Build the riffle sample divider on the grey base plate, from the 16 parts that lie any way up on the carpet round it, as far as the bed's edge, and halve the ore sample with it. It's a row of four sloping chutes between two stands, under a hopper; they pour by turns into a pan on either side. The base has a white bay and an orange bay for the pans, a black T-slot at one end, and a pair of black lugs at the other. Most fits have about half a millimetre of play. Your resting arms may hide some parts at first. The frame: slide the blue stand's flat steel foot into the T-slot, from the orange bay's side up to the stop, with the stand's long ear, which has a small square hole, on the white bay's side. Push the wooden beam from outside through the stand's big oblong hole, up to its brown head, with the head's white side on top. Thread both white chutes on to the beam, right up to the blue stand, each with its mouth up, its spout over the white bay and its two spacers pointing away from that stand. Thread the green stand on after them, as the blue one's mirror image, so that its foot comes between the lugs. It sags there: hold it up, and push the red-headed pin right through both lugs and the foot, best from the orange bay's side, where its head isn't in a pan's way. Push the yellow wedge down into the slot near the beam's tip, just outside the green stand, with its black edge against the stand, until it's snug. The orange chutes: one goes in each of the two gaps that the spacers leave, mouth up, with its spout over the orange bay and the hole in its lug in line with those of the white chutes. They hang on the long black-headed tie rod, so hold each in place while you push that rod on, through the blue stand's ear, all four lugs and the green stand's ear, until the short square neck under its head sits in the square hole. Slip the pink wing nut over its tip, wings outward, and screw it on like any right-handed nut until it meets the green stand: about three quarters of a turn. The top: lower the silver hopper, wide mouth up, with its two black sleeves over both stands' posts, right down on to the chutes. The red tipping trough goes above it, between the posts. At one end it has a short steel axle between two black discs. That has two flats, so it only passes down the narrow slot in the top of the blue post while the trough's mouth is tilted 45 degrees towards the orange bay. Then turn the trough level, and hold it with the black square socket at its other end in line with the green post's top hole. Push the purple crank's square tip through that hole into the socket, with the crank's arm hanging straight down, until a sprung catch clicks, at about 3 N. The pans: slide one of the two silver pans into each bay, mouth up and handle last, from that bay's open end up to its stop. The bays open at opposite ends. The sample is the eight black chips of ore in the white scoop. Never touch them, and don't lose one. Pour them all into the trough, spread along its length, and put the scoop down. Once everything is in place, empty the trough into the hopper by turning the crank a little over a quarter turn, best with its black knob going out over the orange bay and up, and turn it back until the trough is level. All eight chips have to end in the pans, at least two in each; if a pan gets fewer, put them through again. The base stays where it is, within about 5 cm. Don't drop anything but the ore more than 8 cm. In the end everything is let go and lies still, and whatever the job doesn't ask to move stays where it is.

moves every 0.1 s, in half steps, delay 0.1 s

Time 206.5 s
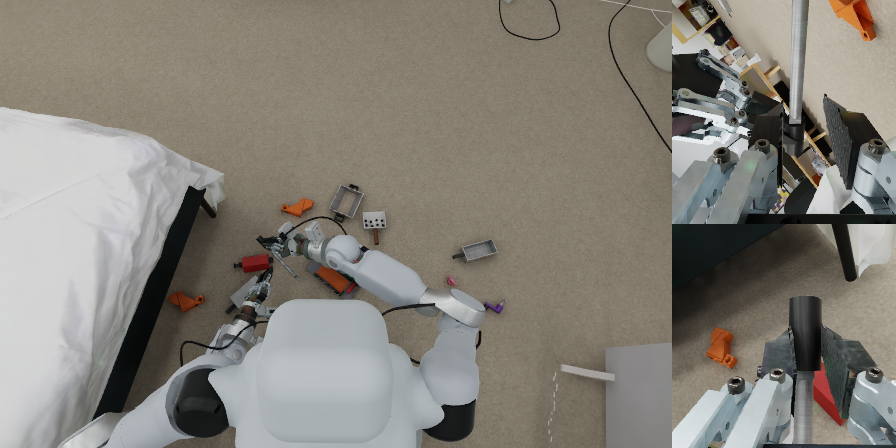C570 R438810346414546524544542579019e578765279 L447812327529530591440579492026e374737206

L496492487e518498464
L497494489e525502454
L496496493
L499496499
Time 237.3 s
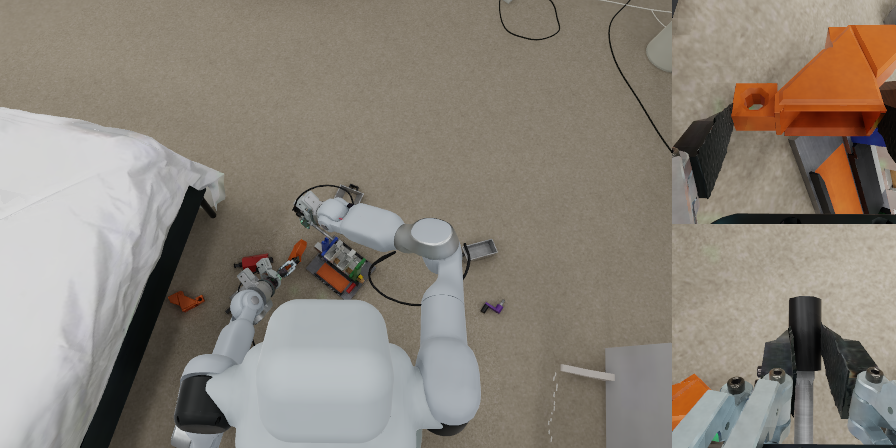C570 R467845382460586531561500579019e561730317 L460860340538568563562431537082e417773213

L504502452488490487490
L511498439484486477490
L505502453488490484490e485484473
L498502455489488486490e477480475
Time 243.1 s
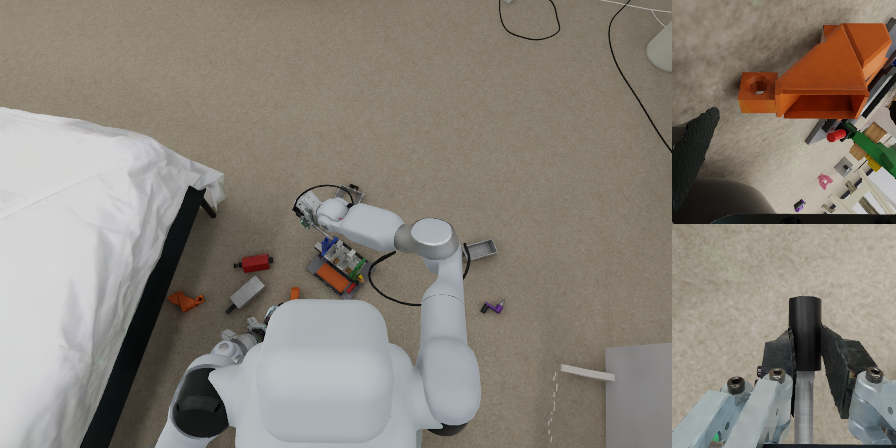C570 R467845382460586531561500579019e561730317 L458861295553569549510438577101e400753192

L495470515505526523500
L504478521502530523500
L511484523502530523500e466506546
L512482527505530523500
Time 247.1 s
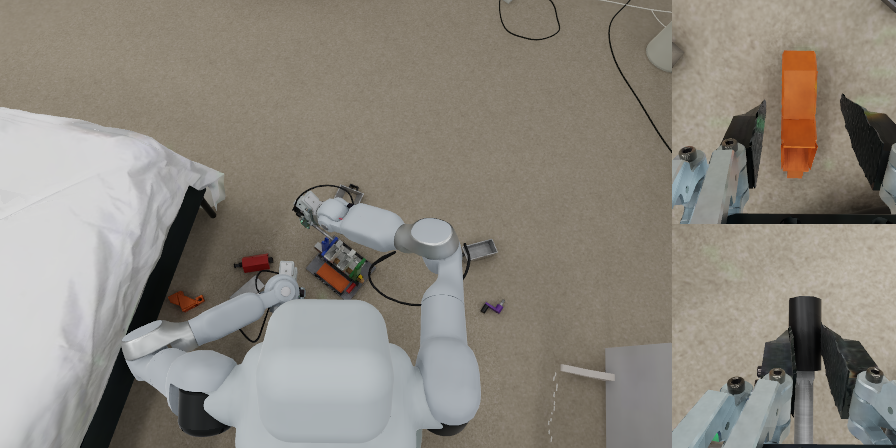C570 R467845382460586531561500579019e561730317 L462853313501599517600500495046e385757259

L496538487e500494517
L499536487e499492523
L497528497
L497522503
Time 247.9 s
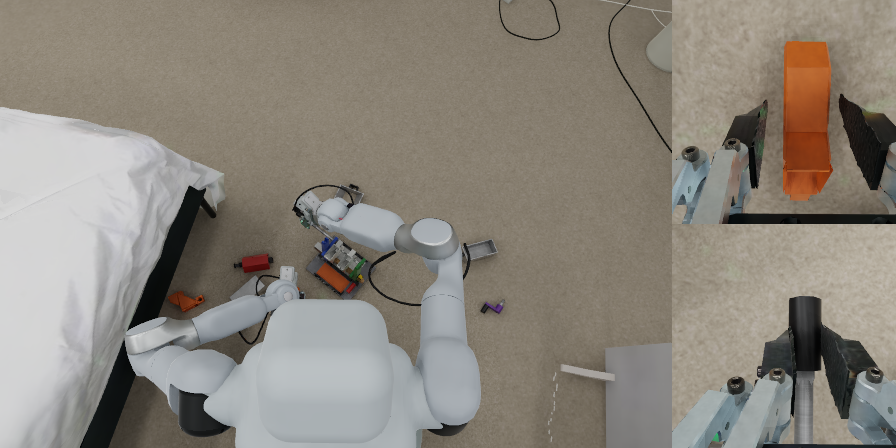C570 R467845382460586531561500579019e561730317 L462864312501599516600499495046e386757262

L500512503
L499512501
L503506500
hold
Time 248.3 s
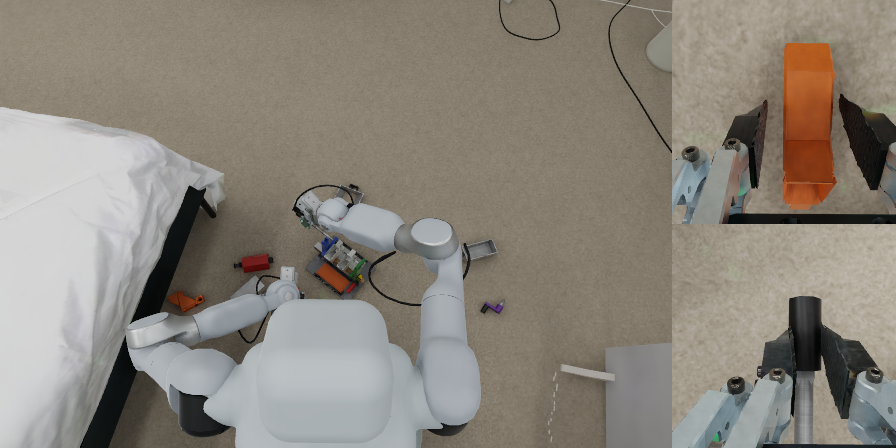C570 R467845382460586531561500579019e561730317 L461866312501599516600500495046e386756264

hold
hold
hold
L501500501500502500470
L500500500500502500470
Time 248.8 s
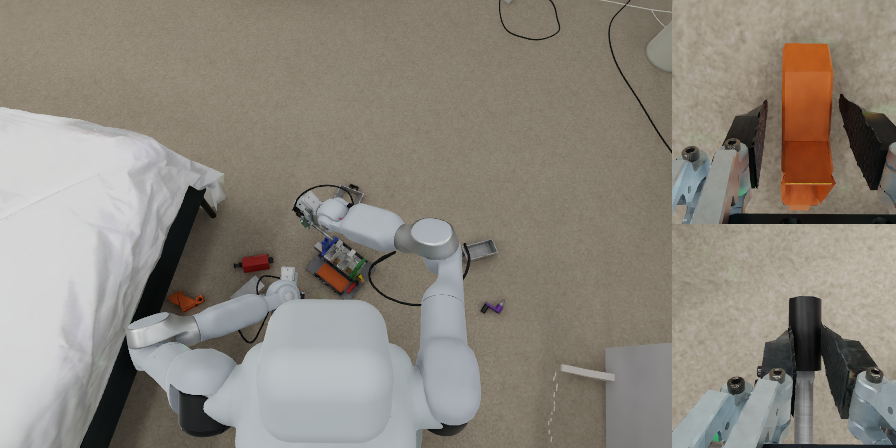C570 R467845382460586531561500579019e561730317 L462866312501599517600500494037e386757264

L500500500500500500479
L500500500500500500489
L500500500500500500489
L500500500500500500489
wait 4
L500484500
L500466500
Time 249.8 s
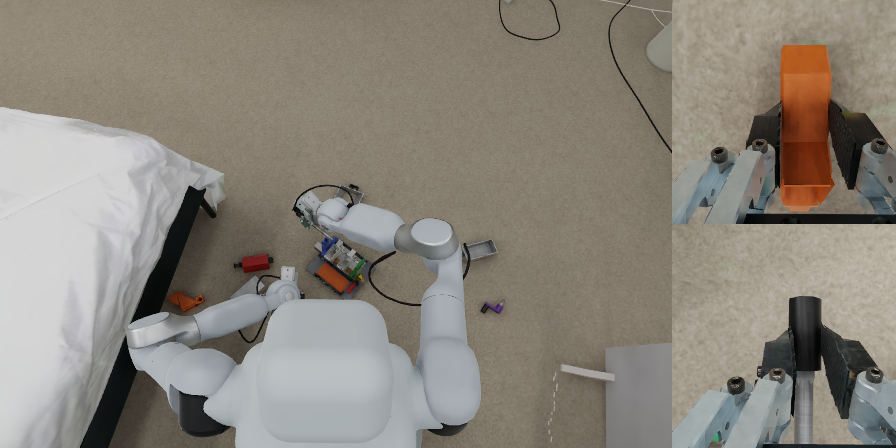C570 R467845382460586531561500579019e561730317 L462865312501599516600500494028e385756264

L503444503
L503432506
L506454506
L506482506
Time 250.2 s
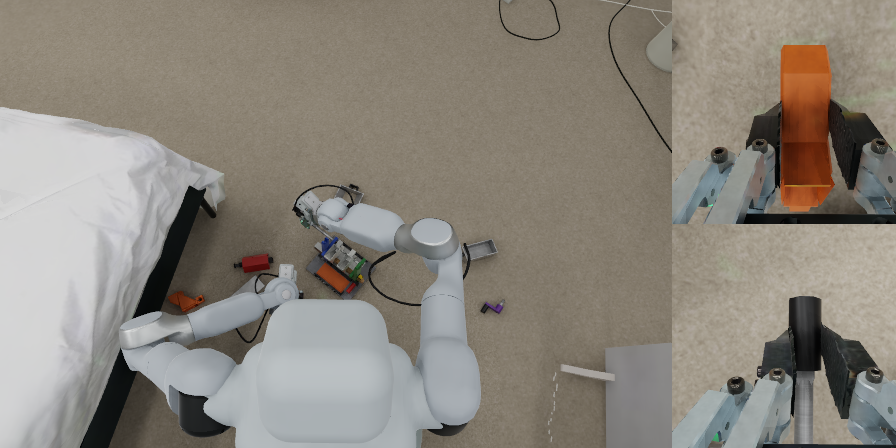C570 R467845382460586531561500579019e561730317 L462855312501599517600500494028e383754264

hold
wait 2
L503494503513510499490
L507490504527520496490
L512492489527524494490
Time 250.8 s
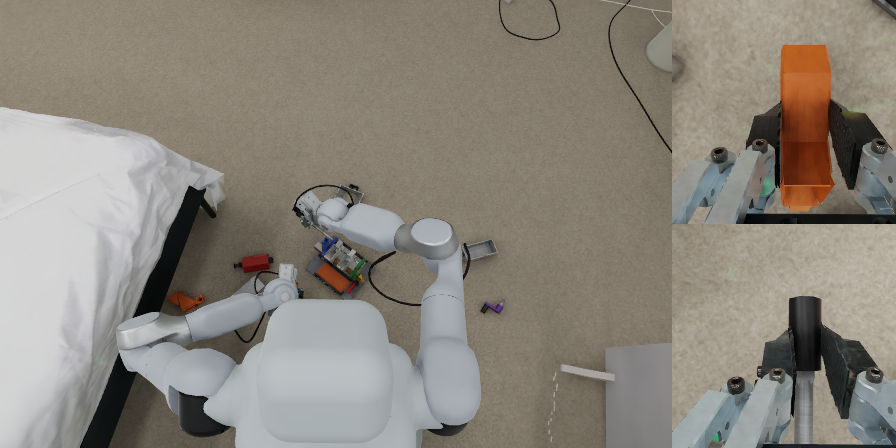C570 R467845382460586531561501579019e561730317 L462853315503596527599500487028e381752263

L512492486526526495490
L509492492527524496490
L510494490526524495490
L510494488526526495490
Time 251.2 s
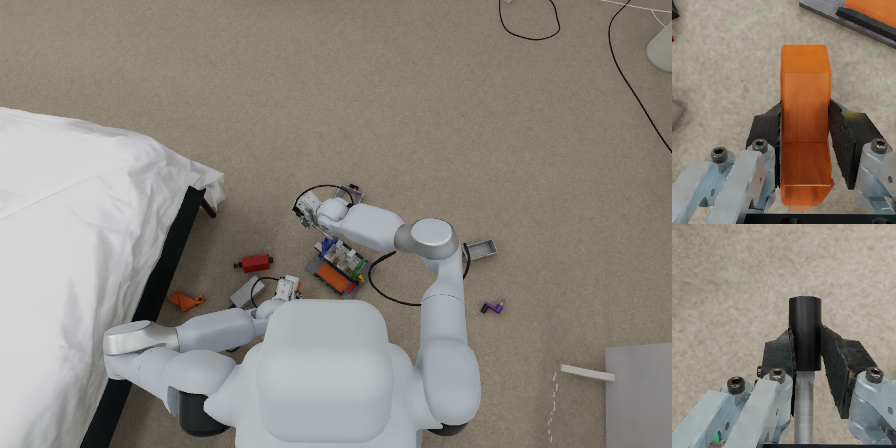C570 R467845382460586531561500579019e561730317 L464851315513588546595501470028e375747259

L507494490527526496490
L507496487524526496490
L506498489524526496490
L503498492524528499490
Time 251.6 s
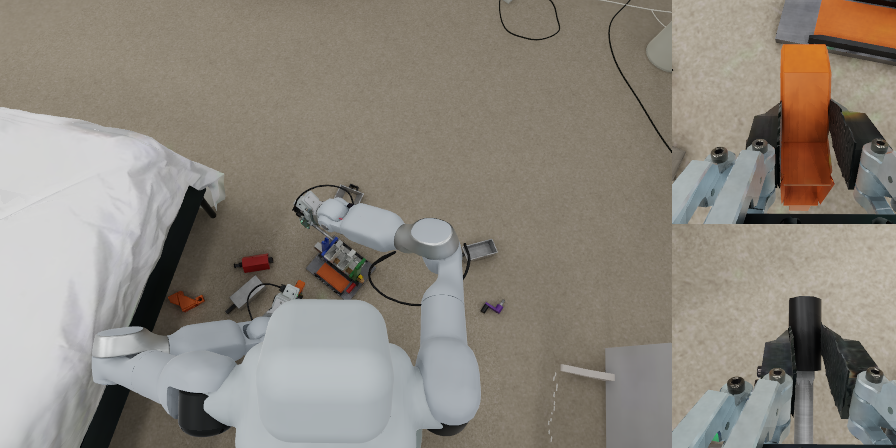C570 R467845382460586531561500579019e561730317 L467848316526576559588507453028e372743256

L502500490523528501490
L503498494524528499490
L502496496524530499490
L502498496521530502490
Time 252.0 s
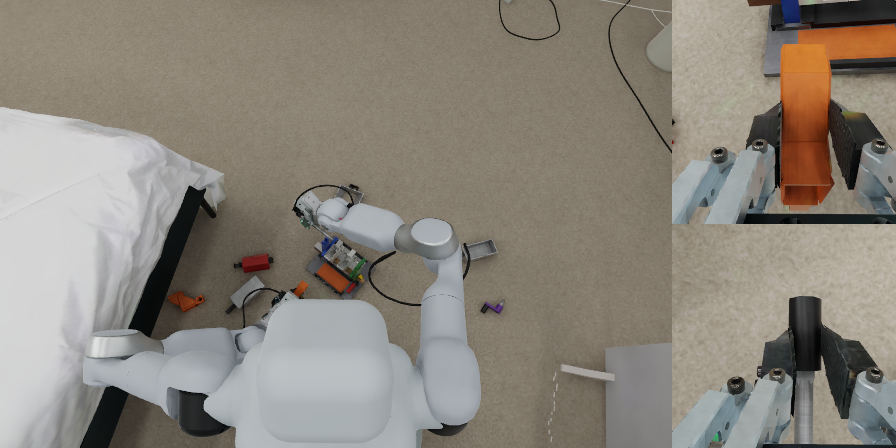C570 R467845382460586531561500579019e561730317 L469846315541564565576516437028e369740255

L500498497521530502490
L503496497521530502490e493492493
L499500499521530505490e494492494
L500498500523530503490
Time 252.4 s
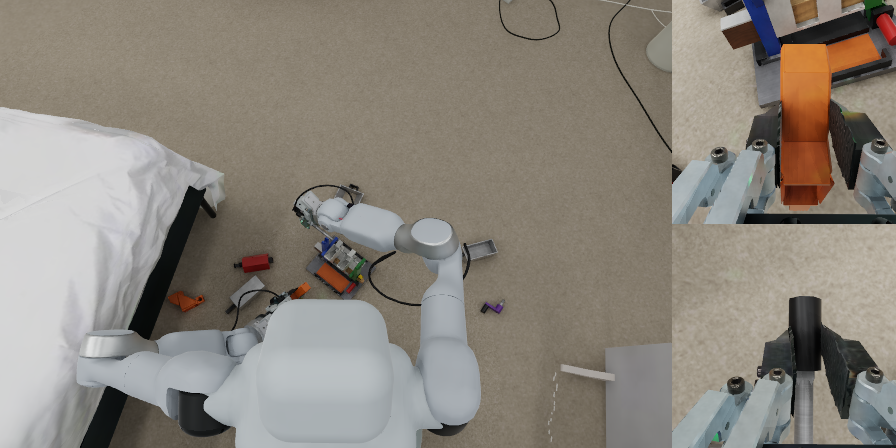C570 R467845382460586531561500579019e561730317 L470844315555554564560528425028e368738255

L500496503523532503490
L499498499520532506490
L500498500521530508490
L503496500521532508490
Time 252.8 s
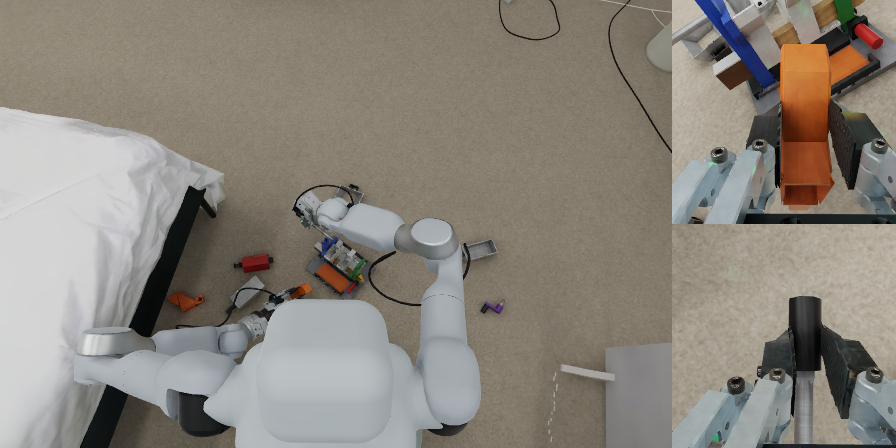C570 R467845382460586531561500579019e561730317 L472842316568545558540543419028e367736257

L503498497520532509490
L500496503520530509490
L501496499518532510490
L500496500519532512490
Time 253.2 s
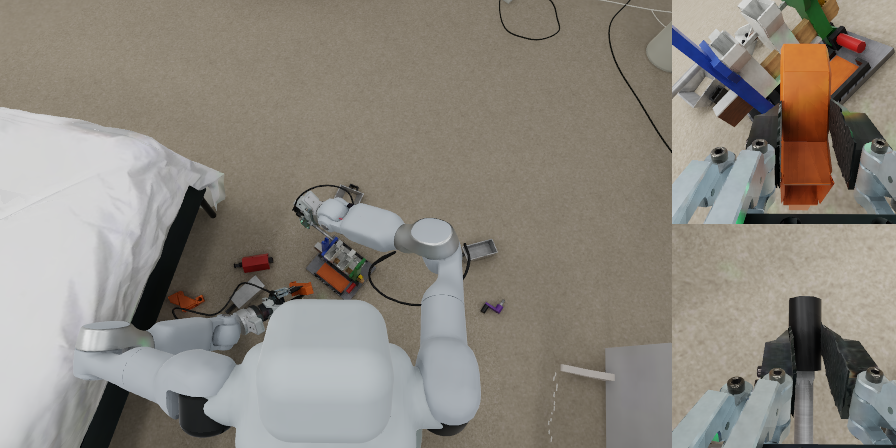C570 R467845382460586531561500579019e561730317 L473840315578542547518557420028e367735260

L501494501519530512490
L503496500518530510490
L503494500519532512490e500494506
L501496501519530515490e498494504
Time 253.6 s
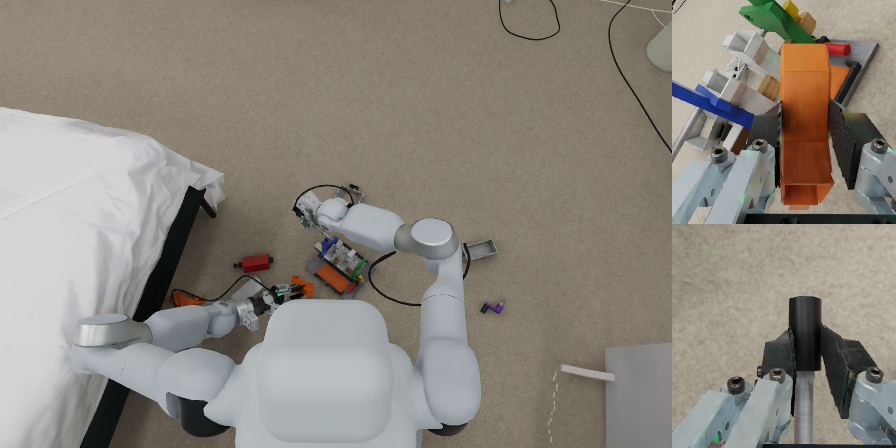C570 R467845382460586531561500579019e561730317 L475839314584543534494569428028e367732263

L503492506519528512490
L504490504521530513490
L504492507521530516490
L506490503519528515490
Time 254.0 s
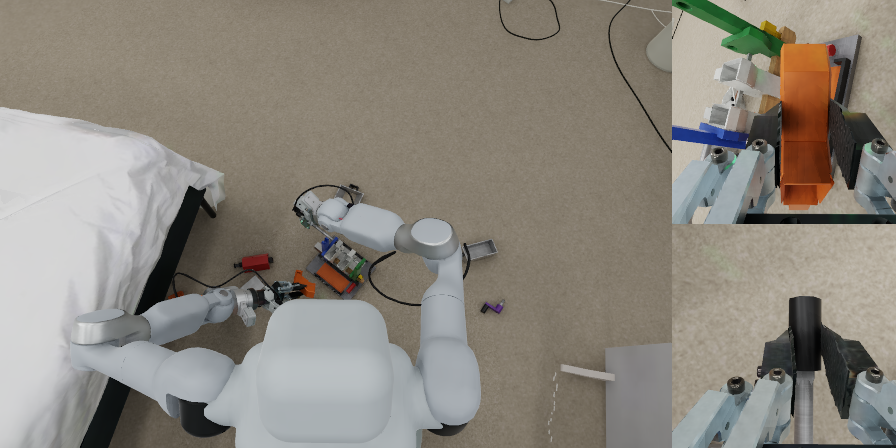C570 R467845382460586531561500579019e561730317 L475837315585548522472577443028e367731265

L508490500519528515490
L506492497519528517490
L507490499521528516490
L506490500521528516490
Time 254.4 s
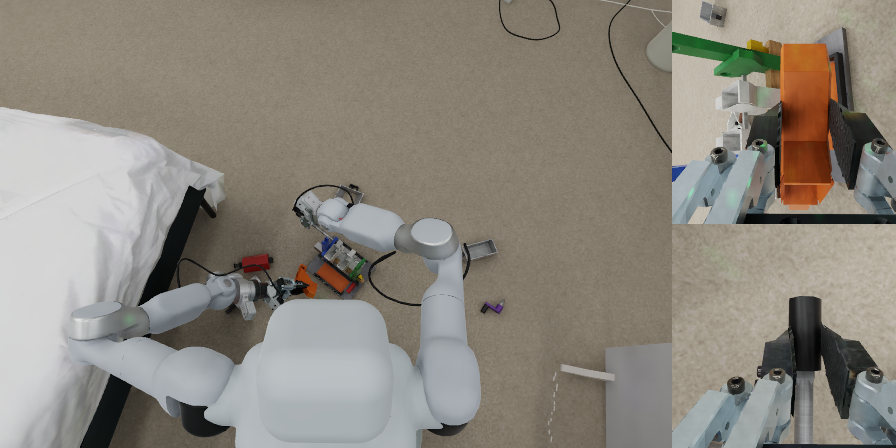C570 R467845382460586531561500579019e561730317 L477835316583555513453580462028e366728268

L507492499521526519490
L507490499521526519490
L509488497522526518490
L507490499522526518490
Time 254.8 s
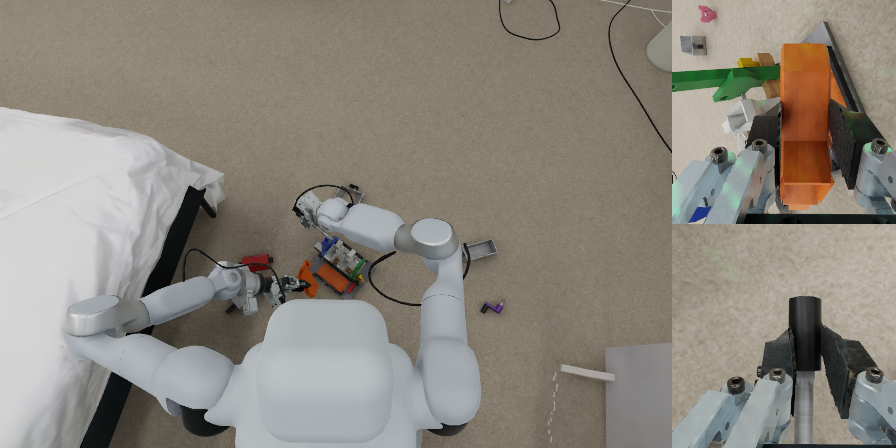C570 R467845382460586531561500579019e561730317 L478834316576565507437576486028e366725270

L509490497522524518490
L509490497524524519490
L510490496524524519490
L511488497522524518490
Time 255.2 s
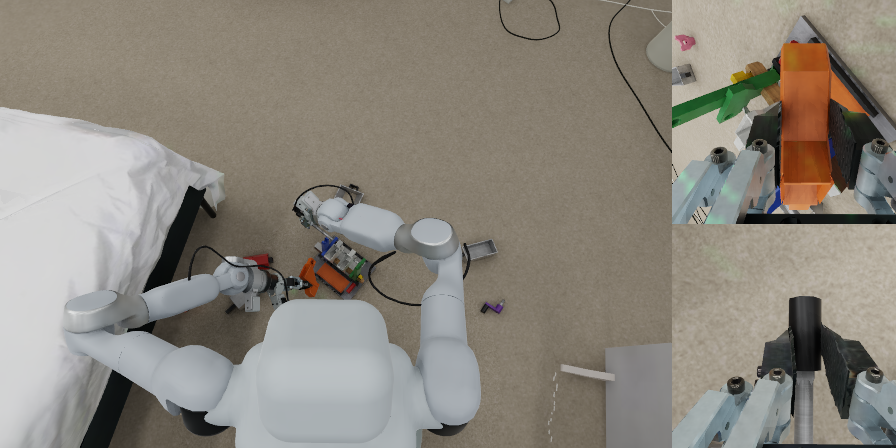C570 R467845382460586531561500579019e561730317 L478833316567574507426566511028e366723272

L511490497522524518490e504504504
L510490496524522519490e503506503
L511488497525522518490
L513488496525522518490
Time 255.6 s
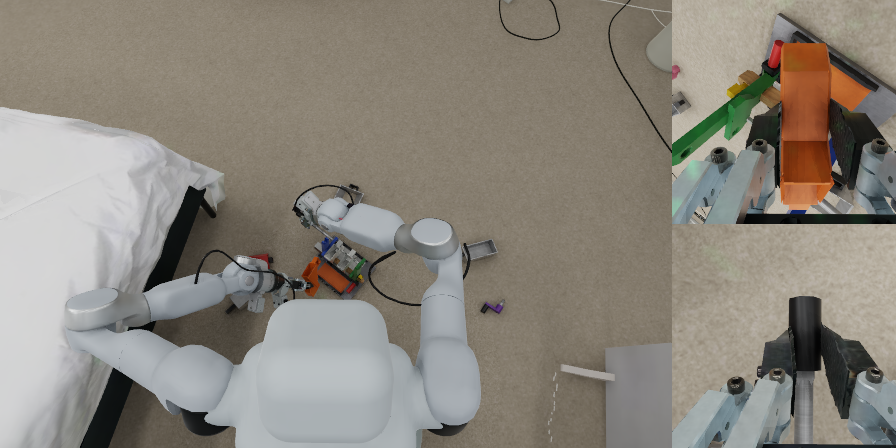C570 R467845382460586531561500579019e561730317 L480831317557581511421551534028e367723274

L510490496526522519490
L510490493526522519490
L510490493525522518490
L511492495524520519490
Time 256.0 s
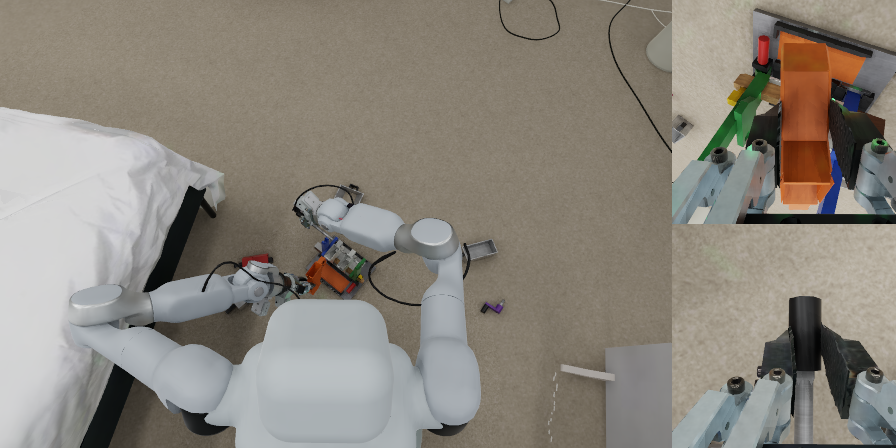C570 R467845382460586531561500579019e561730317 L481829317547586520422531554028e369724277

L511496497525520520490
L524514513524520516490
L528534529519518515490
L512530524512510510490
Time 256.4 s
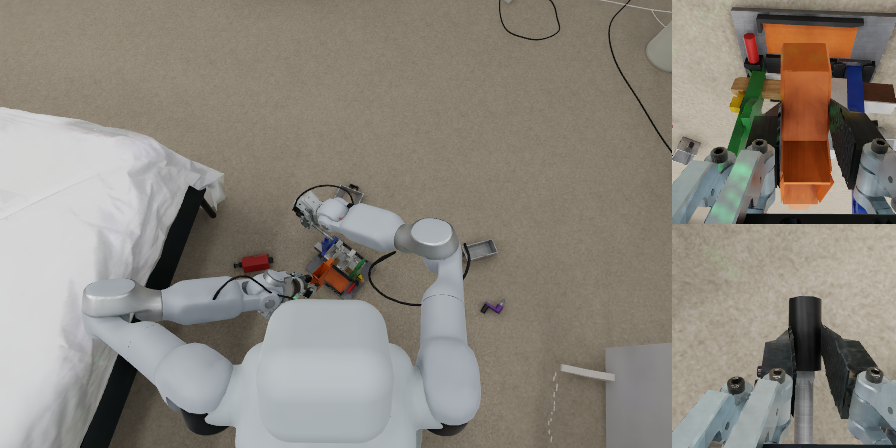C570 R467845382460586531561500579019e561730317 L486831321540587529428511568028e373728282

L507528521504502504490
L508532523
L509530521
L504524518
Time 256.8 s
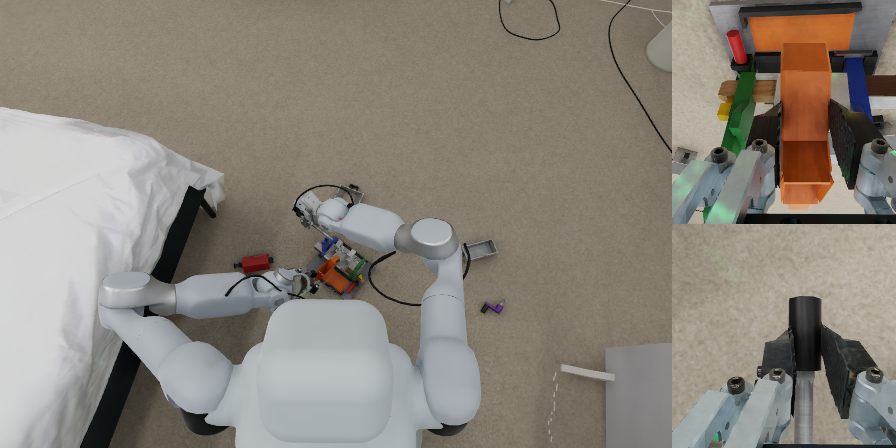C570 R467845382460586531561500579019e561730317 L487836325539587530428508569028e378731286

L505520514
L505516514
L505514511
L503512511
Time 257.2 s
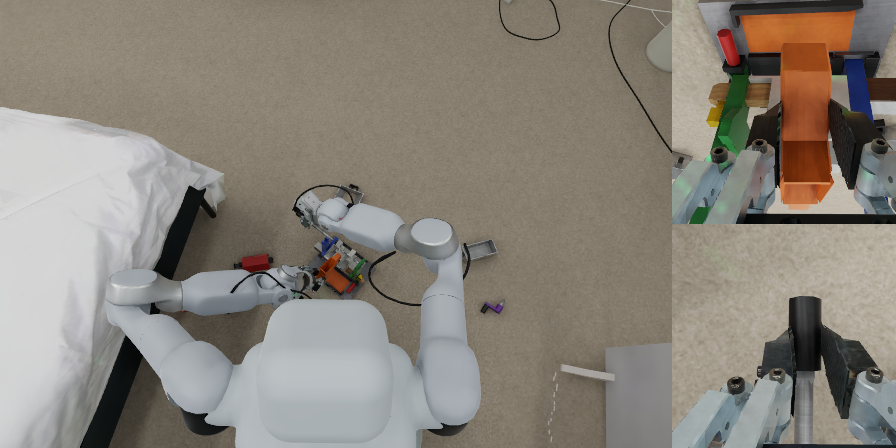C570 R467845382460586531561500579019e561730317 L489839327539587530428508569028e380733288

L504512510
L503512511
L503508509
L500504506
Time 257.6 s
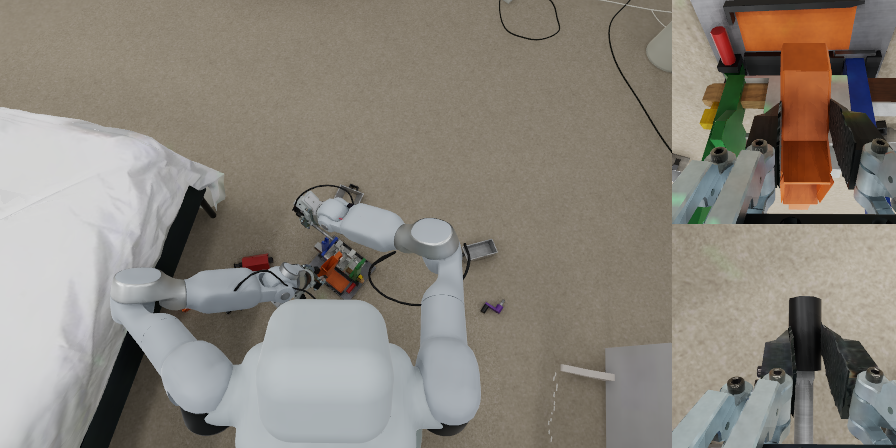C570 R467845382460586531561500579019e561730317 L490841329539587530428508569028e382734289

hold
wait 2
L504502504
L507502507
L507502507499500501490
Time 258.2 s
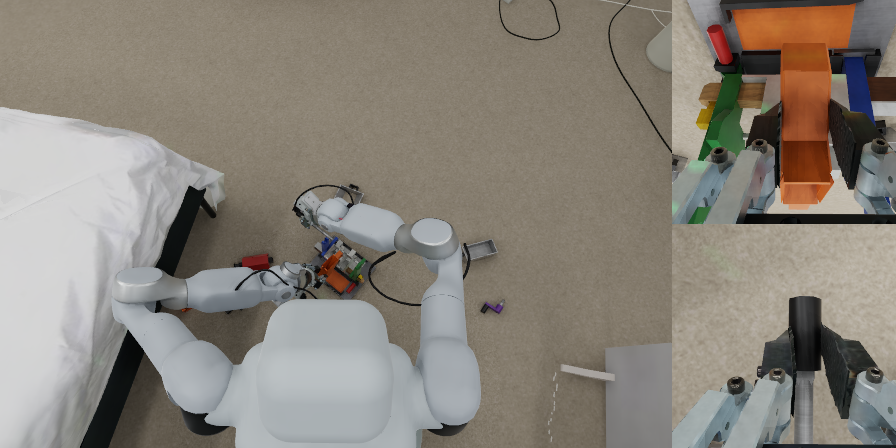C570 R467845382460586531561500579019e561730317 L491841330539587530428508569028e383735289

L504504507
L503502509
L501504507
L500502506
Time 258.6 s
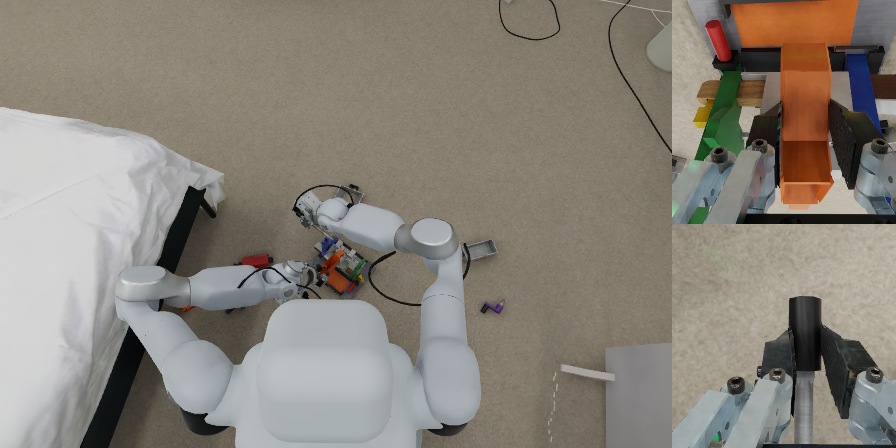C570 R467845382460586531561500579019e561730317 L491842331538588529428508569028e384735290

L497502506
L497502506500498503490
L498504504501494504490e510502510
L504504504504492504490
